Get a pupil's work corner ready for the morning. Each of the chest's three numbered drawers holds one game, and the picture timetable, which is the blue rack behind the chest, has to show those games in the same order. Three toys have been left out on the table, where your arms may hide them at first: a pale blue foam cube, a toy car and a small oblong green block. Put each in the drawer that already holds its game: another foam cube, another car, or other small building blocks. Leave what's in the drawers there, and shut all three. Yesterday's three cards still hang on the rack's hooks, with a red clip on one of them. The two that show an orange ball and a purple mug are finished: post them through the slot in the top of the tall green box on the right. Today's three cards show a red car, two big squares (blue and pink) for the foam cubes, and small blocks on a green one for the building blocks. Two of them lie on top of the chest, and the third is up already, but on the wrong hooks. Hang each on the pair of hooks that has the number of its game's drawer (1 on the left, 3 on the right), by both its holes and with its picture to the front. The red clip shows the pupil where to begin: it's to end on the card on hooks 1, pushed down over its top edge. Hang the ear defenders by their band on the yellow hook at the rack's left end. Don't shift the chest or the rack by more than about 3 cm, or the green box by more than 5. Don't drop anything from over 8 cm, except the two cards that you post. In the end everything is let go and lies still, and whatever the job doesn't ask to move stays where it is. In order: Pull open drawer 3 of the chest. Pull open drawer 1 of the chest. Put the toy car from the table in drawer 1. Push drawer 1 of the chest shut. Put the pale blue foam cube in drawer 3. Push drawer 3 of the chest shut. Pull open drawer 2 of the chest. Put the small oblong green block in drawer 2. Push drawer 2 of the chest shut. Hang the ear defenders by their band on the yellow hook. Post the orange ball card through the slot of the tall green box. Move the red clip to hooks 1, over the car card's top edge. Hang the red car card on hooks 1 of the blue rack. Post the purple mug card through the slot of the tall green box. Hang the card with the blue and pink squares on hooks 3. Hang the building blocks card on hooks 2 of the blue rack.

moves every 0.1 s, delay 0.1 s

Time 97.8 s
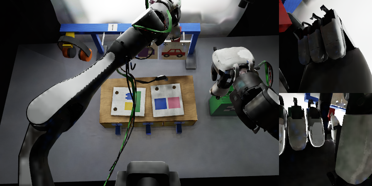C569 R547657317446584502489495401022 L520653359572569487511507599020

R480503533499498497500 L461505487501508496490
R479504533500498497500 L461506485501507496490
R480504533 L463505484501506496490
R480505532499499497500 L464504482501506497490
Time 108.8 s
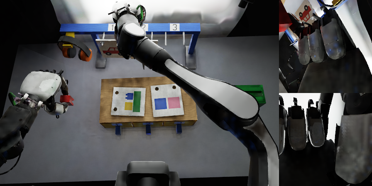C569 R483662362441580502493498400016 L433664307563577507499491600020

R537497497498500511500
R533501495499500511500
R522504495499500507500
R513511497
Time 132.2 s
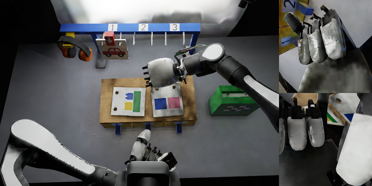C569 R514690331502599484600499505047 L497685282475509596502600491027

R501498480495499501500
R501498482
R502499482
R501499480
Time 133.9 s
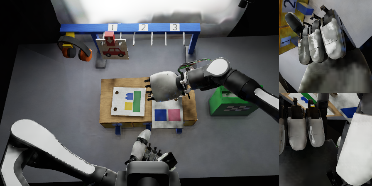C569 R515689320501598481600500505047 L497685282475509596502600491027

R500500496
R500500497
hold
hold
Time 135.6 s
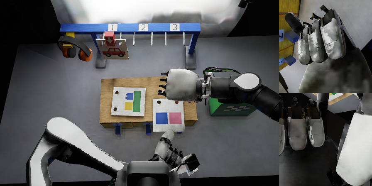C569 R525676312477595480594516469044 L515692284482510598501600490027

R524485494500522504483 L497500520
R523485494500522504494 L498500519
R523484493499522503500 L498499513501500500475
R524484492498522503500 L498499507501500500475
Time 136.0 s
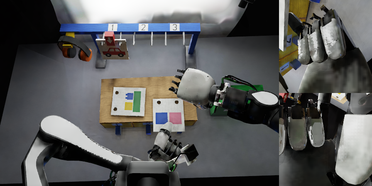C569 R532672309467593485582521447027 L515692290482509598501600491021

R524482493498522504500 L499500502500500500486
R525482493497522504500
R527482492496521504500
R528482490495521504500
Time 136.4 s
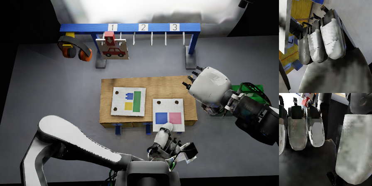C569 R541665305457590491561521423027 L515692291482509598501600491005

R528484491496519503500
R525487492497516503500
R521489493497513503500
R516492496498509502500
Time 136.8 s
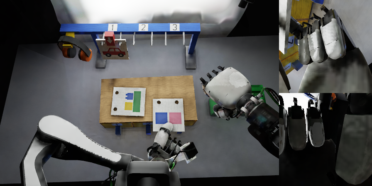C569 R549660301452588496543520412027 L515692291482509598501600491005

R513493497498507502500
R512494498498506502500
R512494499498505502500
R511495499498505501500
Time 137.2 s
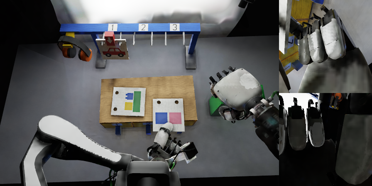C569 R552658300450586499536520409027 L515692291482509598501600491005

R510495498497504502500
R509495498497504503500
R510496498498505503500
R508498499499504501500
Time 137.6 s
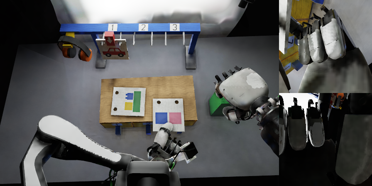C569 R554657299448585498533518407027 L515692291482509598501600491005

R505500500
R502500500
hold
R502500500
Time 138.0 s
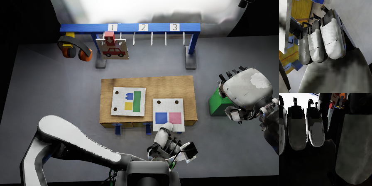C569 R555656299447585499530518406027 L515692291482509598501600491005

hold
hold
hold
hold
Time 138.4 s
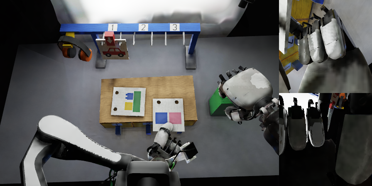C569 R555656299447585499530518406027 L515692291482509598501600491005

hold
R493500502495500504500 L500490500
R484500503491501508500 L501480499
R478500506488502511500 L495473499504503500499
R476500506487502510500 L490472500508506501499
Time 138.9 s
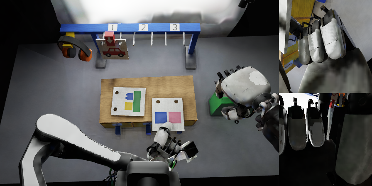C569 R552656299440580493527512404027 L514688291482509598501600491004

R476499507486503510500 L478482499511508503499
R475498507486504510500 L471491497513509504499
R474497507486504509500 L466496495513510505499
R473497507486504508500 L467496495513510505499
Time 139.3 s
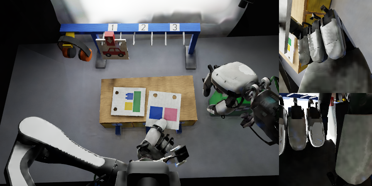C569 R542656301427566482520496402027 L508680291494491599498600509004

R471497506486504507500 L469493497513510505499
R470497506485504507500 L470492497513511505499
R468497505485505507500 L470491499513511506499
R469498505485506507500 L469492500512511507499
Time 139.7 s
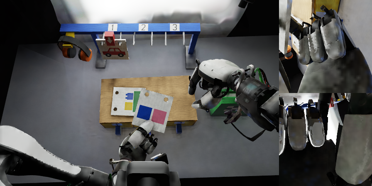C569 R531654302417551476514477404027 L497677291511471595495595529004

R469498504485505507500 L468491502512511508499
R470498504485505507500 L468490503512510509499
R471498505485506507500 L468489504512510510499
R472497505485507507500 L470489503512511510499
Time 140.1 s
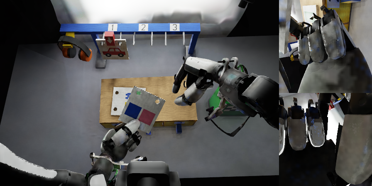C569 R517652304409532475509455411026 L486672291532456584493587549004

R472496506485507507500 L472489502512511511499
R472496506485506507500 L472489501512510512499
R474497505487505506500 L476490502510509510499
R478498505490505504500 L480493503507507508499
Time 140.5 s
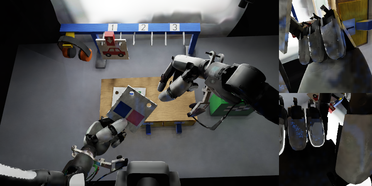C569 R507650306404517479506439421026 L477667291549448570492577563004

R482499504492504503500 L485495503505506507499
R488500502494502502500 L490497502504504505499
R490501500496502502500 L495498501502501502499
R491502500497502501500 L498500500
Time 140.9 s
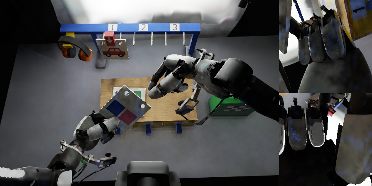C569 R501649307402511483505432427026 L473665292556448564490573568004

R491503499498501501500
R491502499498501501500
R492502499498501501500
R492502499498501501500
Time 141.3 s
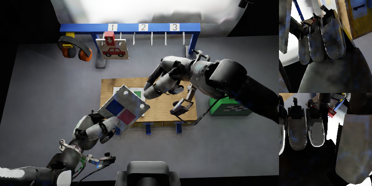C569 R498650306402508484505430429026 L473665292556448564490573568004

R493502500498501500500
R496501500
hold
hold
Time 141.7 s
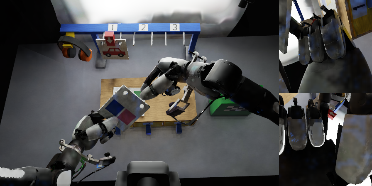C569 R497650306401508485505428430026 L473665292556448564490573568004

hold
R494504498501499502500
R488507496501499503500
R490506495
R490505493
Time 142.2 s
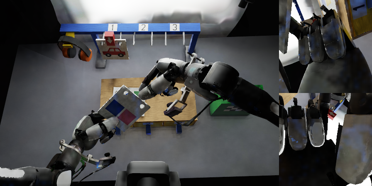C569 R495652306401506486506429430026 L473665292556448564490573568004

R491504493
R491505491
R494503493
R494503494
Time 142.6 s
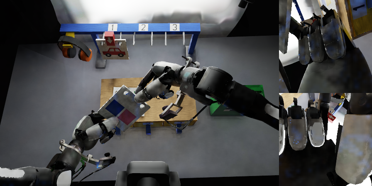C569 R492653305401506485506429430026 L473665292556448564490573568004

R494503495
R493504494
R493504493
R494503493
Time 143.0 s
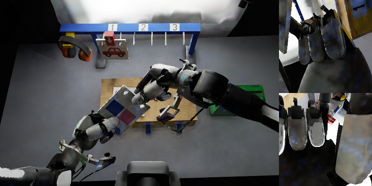C569 R490655303401506486506429430026 L473665292556448564490573568004

R496502495500498500475
R498501497501498500475
R499500499500499501486
hold
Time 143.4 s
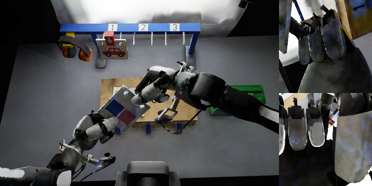C569 R489655302401506484507429430005 L473665292556448564490573568004

hold
hold
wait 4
L500500500500500500524
L500500500500500500524
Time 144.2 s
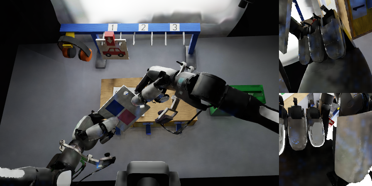C569 R489655302401505484508429430005 L473665292556448564490573568006

L500500500500500500516
L500500500500500500510
L500500500500500500507
L500500500500500500506
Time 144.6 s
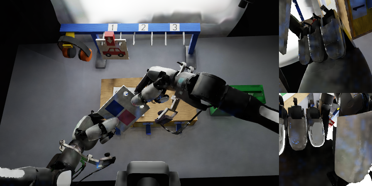C569 R489655302401505484508429430005 L473665292556448564490573568018

L500500500500500500505
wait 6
L493505494
L486510488
R506501510505500495498 L477514488499497500500
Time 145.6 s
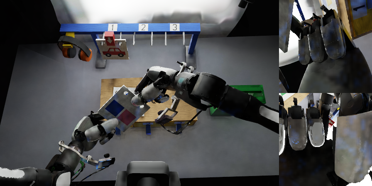C569 R489655302401505484508429430005 L472665291556446564491572569019

R512501520509500491498 L472514490499494498500
R516502527511499490498 L471507497499488496500
R518504530511499489498 L472502503499483494500
R519504531511499489498 L474497506500482493500
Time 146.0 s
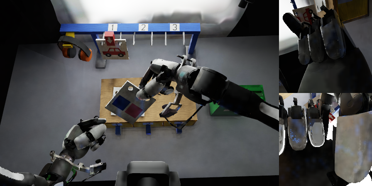C569 R494657309404520482502438422005 L461669289544445571487574566019

R518503530512499489498 L476496506500482493500
R517501530512499489498 L476496506500482493500
R517501529511498489498 L476495507500482493500
R516499530511498489498 L476495507500482493500
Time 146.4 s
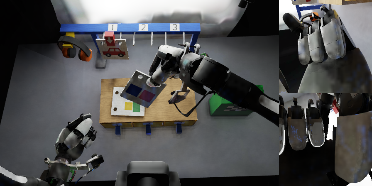C569 R501658320409539484495453412005 L450667292518441579477576561019

R516499531511499488498 L476495506500482493500
R515499531512499488498 L476495506500482493500
R514500530512498488498 L476496506500482492500
R516503529511498488498 L476495507501482492500
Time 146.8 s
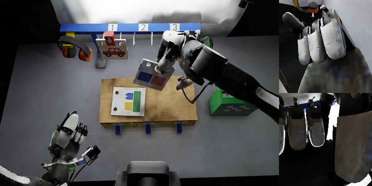C569 R509659333420559491491472404005 L438665295487441580469579553019

R517505528511498488498 L476495508502483492500
R518509526510498488498 L476494509502483492500
R519512525509498488498 L475494510502482493500
R519515523508497488498 L475494509503482492500
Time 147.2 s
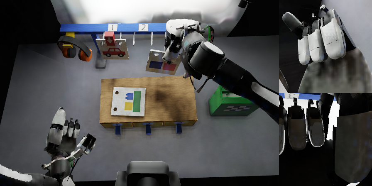C569 R516661344432573498491489401005 L427664298461443573465582546019

R519518522508497488498 L475494508504482492500
R514520519505498492498 L474495507503482493500
R510521516503499495498 L474495507503482493500
R505513510501499497498 L485496505502490496500
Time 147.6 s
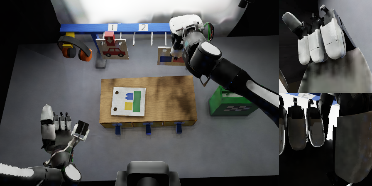C569 R522668351442581503493498400005 L417663300438447557463584539019

R502505504 L487496504502491496500
L484498503501489495500
L484497503502489496500
L489496503502493498500
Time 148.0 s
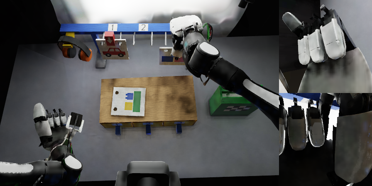C569 R523670352443582502494498400005 L412662301429449549463586535019

L491497503502495498500
L491498503501495498500
L491498503501495498500
L491498503501495498500
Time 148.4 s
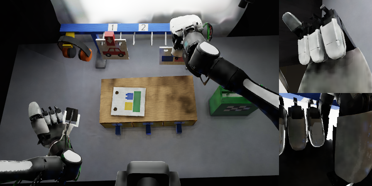C569 R523670352443582502494498400005 L408661302423451542463587534019

L492498502501495498500
L492498502501495498500
L494498502501497498500
L497498502
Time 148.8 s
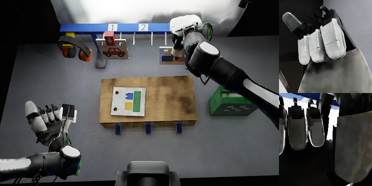C569 R523670352443582502494498400005 L406661302420453537464587533019

L498499501
hold
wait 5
R500500503
R500500506
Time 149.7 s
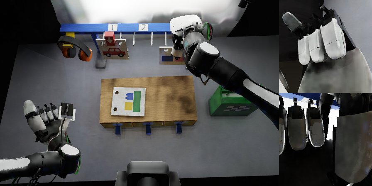C569 R523670353443582502494498400005 L405661303419453536464587533019

R500499508
R499499508501499501498
R499499510
R501501510
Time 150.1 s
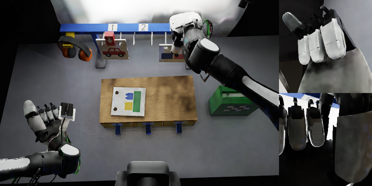C569 R523670356443582502495499400005 L405661303419453536464587533019

R501501509
R501501505
R500501505
R500501506
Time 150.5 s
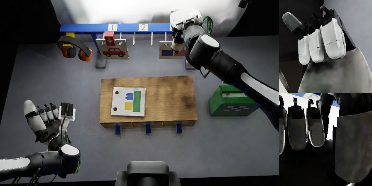C569 R523670358443582502495499400005 L405661303419453536464587533019

R500501508
R500501507
R500501504
hold
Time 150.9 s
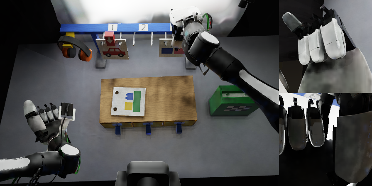C569 R523670361443582502495499400005 L405661303419453536464587533019

hold
hold
R500500499500500500517 L501503498502496498500
R500500499500500500517 L501506497504491495500
R500500499500500500511 L502508497505487493500
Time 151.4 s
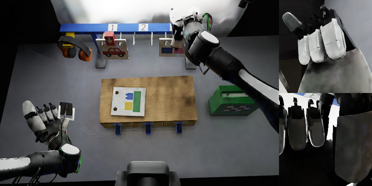C569 R523670361443582502495499400009 L404661302416454530464587533019

R501500500500500500508 L504510498506485491500
R501500500500500500506 L505509499507484491500
R500500500500500500505 L505509500507484491500
R500490499 L505509500506484492500
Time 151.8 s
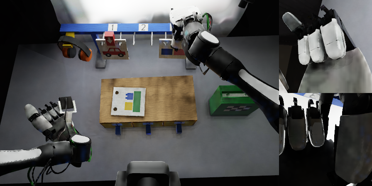C569 R523670361443582502495499400013 L405665300407465505468589533020

R501480498499501499500 L505508500506484492500
R498472496500501500538 L506507501506484492500
R497471494500500500537 L505507501506483492500
R490483483500499497529 L505507501507483492500
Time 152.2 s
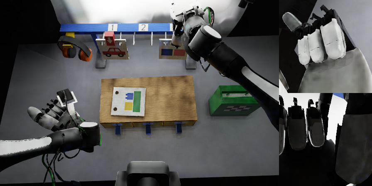C569 R523661360444583502495498400034 L406668299405477480471590532020

R485493475500500495517 L505506501507483493500
R482503467499500494511 L506506501506483493500
R481507466500499494507 L506505501505482493500
R482511466501499494505 L505505502505482493500
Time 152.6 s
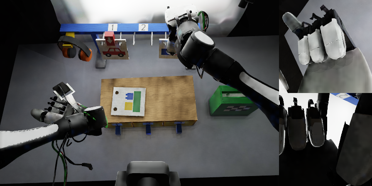C569 R518660350449586504492500400046 L407671298411489456473591532020

R483513466501499495505 L505505501506482493500
R484516467500498496505 L505504501506482494500
R485518468500498496500 L505504500505482494500
R486521470499499496500 L505504501505482494500
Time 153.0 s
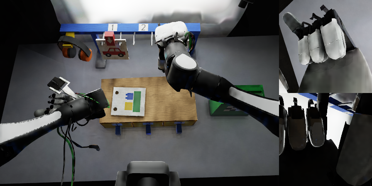C569 R513666339454589505492501400047 L409673297425502434474591532020

R487523471497499496500 L505504500505482493500
R486522472497498495500 L505504500505482494500
R487520472497498495500 L505504500505481494500
R485518471498499495500 L506504501505481494500
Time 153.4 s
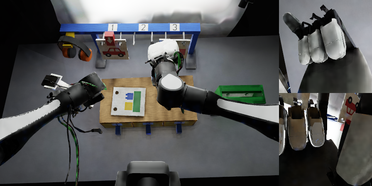C569 R508674329459591501493498400047 L411675296445513418474591531020

R485517470499499495500 L506504501504481494500
R485516469500498496500 L506505500504481494500
R485516468501498497500 L506505500504481494500
R488518474501499497500 L505504501504481494500
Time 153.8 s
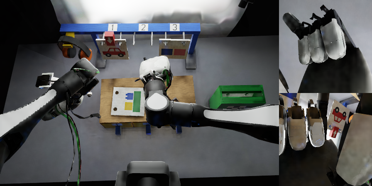C569 R504680319464593501493498400047 L414677296467521408474592530020

R491521479 L505504501504481494500
R495519489 L506504502504481495500
R498517496 L506504502503481495500
R499514500 L506504502503481495500
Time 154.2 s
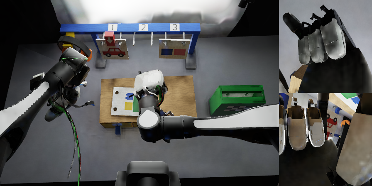C569 R500687312466594501494499400047 L416678295494527404475593528020

R500514501 L506504502503480495500
R501510501 L506504503503480495500
R500504500 L506504503503481495500
R500504500 L505504503503481495500
